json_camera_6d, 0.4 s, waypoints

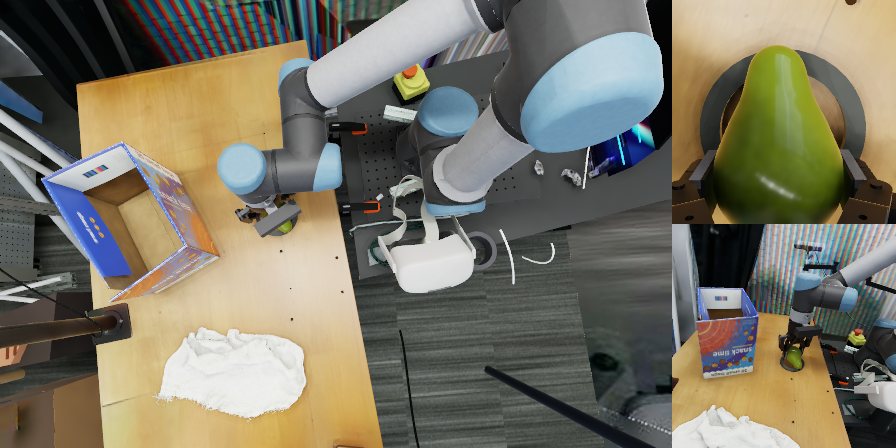R -146 -38 879, 1 18 98, -83 55 -9, 57. Camera 899, 0 -17 -98
{"arm": {"position": [-0.146, -0.038, 0.879], "rotation": [0.562, 0.813, -0.149, -0.827, 0.555, -0.094], "gripper": 0.057}}

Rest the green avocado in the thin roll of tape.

{"arm": {"position": [-0.148, -0.037, 0.882], "rotation": [0.567, 0.810, -0.149, -0.824, 0.559, -0.093], "gripper": 0.078}}
